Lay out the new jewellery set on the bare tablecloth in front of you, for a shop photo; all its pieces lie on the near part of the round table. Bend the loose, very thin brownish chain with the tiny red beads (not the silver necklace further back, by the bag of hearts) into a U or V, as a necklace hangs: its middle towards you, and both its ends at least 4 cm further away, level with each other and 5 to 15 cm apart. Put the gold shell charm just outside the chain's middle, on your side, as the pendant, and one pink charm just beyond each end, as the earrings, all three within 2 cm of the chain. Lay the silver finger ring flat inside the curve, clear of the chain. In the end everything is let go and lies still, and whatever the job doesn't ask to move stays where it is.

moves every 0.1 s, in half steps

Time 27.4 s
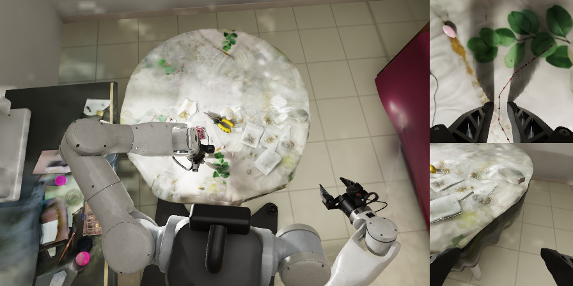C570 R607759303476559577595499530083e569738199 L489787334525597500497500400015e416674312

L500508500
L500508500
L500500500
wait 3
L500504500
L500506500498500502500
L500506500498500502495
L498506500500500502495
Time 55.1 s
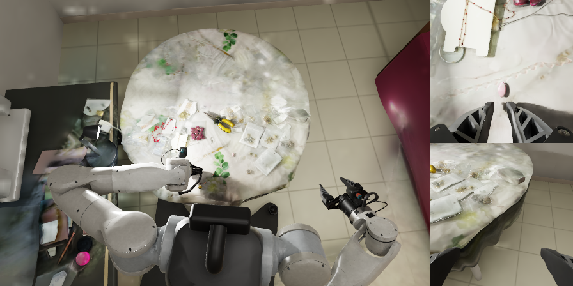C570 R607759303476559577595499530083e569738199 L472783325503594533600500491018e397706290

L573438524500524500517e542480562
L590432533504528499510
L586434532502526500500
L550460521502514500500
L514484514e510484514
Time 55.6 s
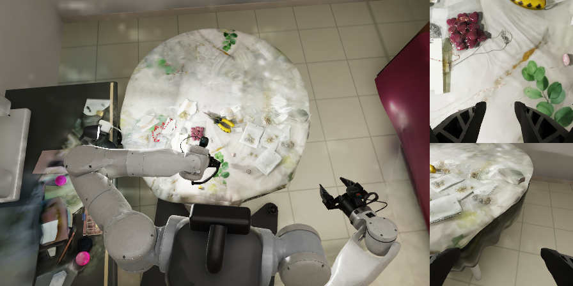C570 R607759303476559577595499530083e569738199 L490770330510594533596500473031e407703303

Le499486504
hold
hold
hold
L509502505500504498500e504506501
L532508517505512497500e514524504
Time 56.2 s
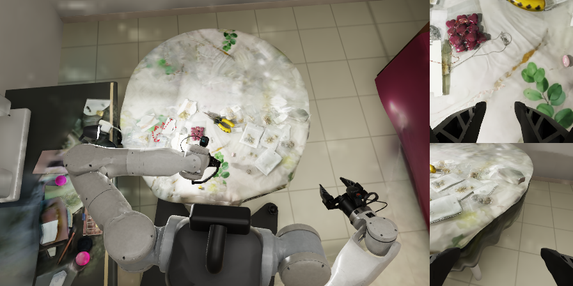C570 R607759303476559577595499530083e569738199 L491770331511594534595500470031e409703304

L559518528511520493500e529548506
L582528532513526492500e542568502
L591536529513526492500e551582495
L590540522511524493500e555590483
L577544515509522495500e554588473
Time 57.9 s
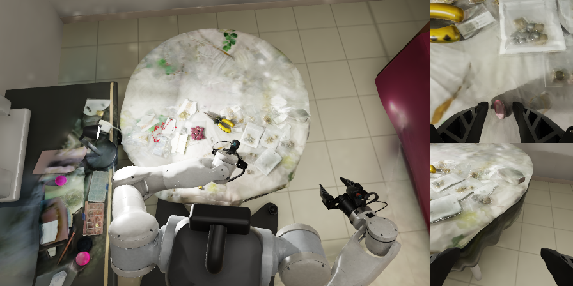C570 R607759303476559577595499530083e569738199 L521786339523587545589500455027e431735296

L500504500500498500480
L500502498500500500480e499494508
L500502498500500500491e497492508
hold
hold
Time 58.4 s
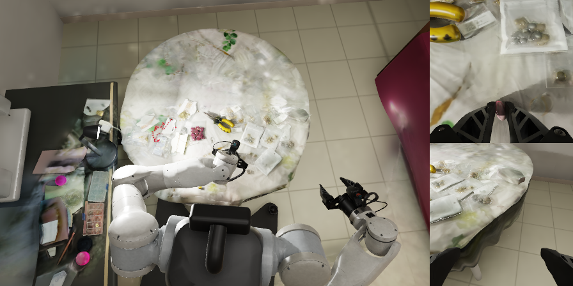C570 R607759303476559577595499530083e569738199 L521787339523586545589500455010e431735297

hold
L498486498
L498472498
L470450482493508505500
L439440459484516510500
L459456476493510505500e457458518
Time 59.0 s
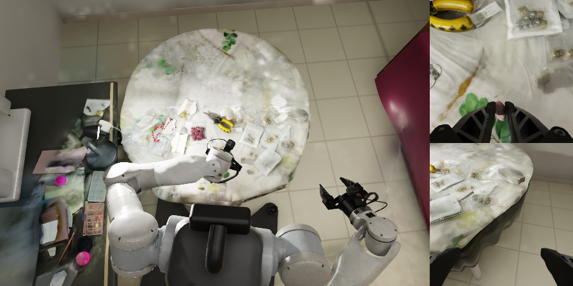C570 R607759303476559577595499530083e569738199 L514779334521591537587500450010e426731298

L492480497e484474516
hold
hold
hold
L481514489495504503500e482486502
L449542463487512508500e448466497
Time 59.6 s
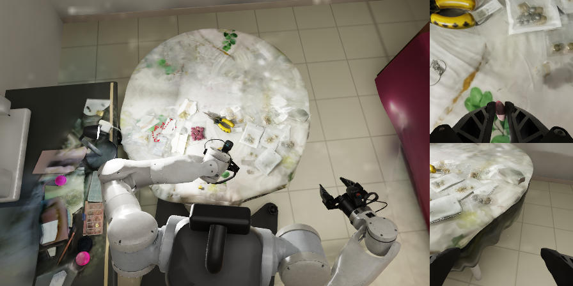C570 R607759303476559577595499530083e569738199 L510780331521592534585500447010e422727300

L437546457485514508500e442462494
L465522477491508505500e468478496
L493502495
hold
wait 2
L502508500
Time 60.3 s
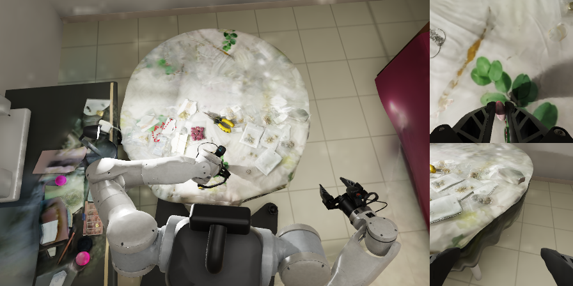C570 R607759303476559577595499530083e569738199 L504784327520594528582500443010e415722299

L502518502
L500516500500500500508
L498506498500500500508
L500500498500500500506e499492506
Le499492506
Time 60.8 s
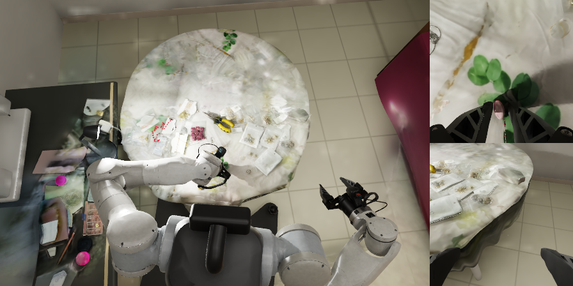C570 R607759303476559577595499530083e569738199 L504786327520594528582500443017e415722299

hold
hold
L500486502
L500472502
L539452495502516500514
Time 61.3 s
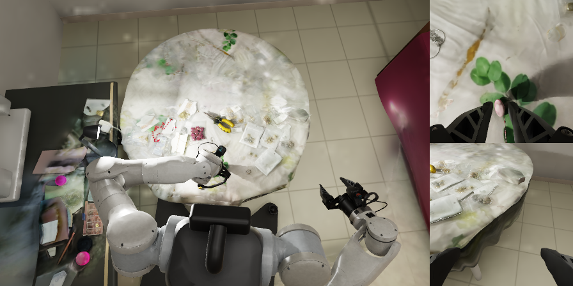C570 R607759303476559577595499530083e569738199 L505783327520594527581500441020e416721300

L577440486500532500514
L558458492500522498508e538464546
L513486506e509468523
L495502503
hold
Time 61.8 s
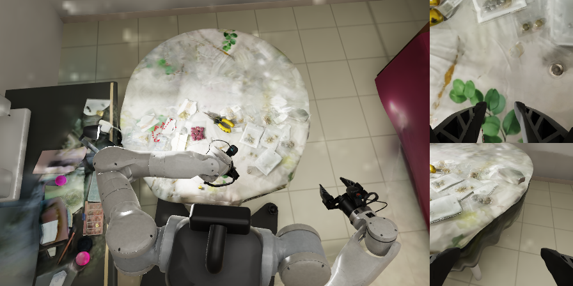C570 R607759303476559577595499530083e569738199 L514776325524594525573500432031e422716307

hold
hold
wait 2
L512506498e512502504
L545518492500506500500e543510514
L585530485500514500500e576516523
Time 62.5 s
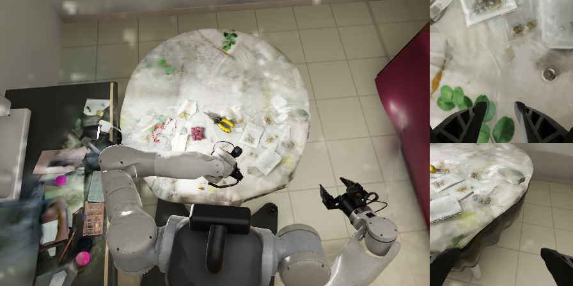C570 R607759303476559577595499530083e569738199 L518778324524594524572500431031e425717308

L602536480500516500500e594516523
L592532480500514500500e588510518
L560522488502510502500e559504510
L522508499e526502504
L504502501
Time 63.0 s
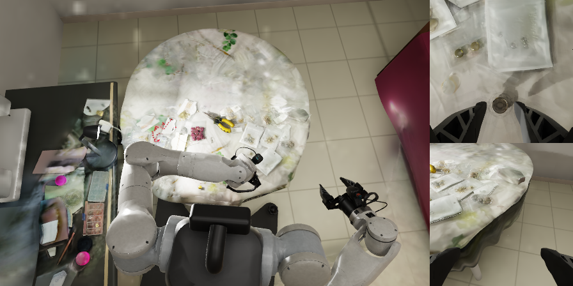C570 R607759303476559577595499530083e569738199 L536784320526594522564500423031e443719312

hold
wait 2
L502508502
L504516503
L502516500
L500512498e501488508
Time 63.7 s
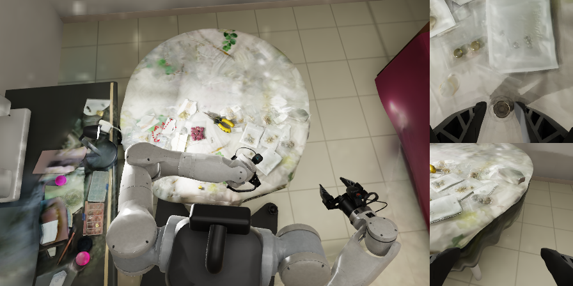C570 R607759303476559577595499530083e569738199 L536786321526594522565500424031e443720312

L500506498500500500480e501484508
L500500500500500500480
L502500498500500500489
L502500498500500500495
L500500500500500500495
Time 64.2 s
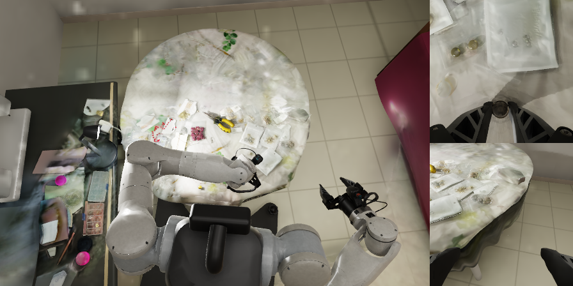C570 R607759303476559577595499530083e569738199 L536787321526594522565500424017e443718313

L500500500500500500495
L500486500500500500505
L500472500
L464450499498488500500
L424438496494478503500
L412434494494474503500e435432515
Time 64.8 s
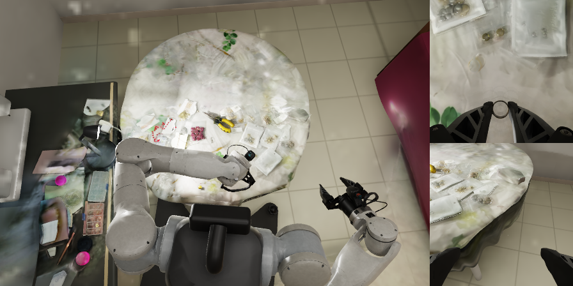C570 R607759303476559577595499530083e569738199 L528779320522595521571499430017e438715313

L414432492494474503500e437418516
L450458499497486504500
L488486500
hold
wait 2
L482508500500496502500e486496496
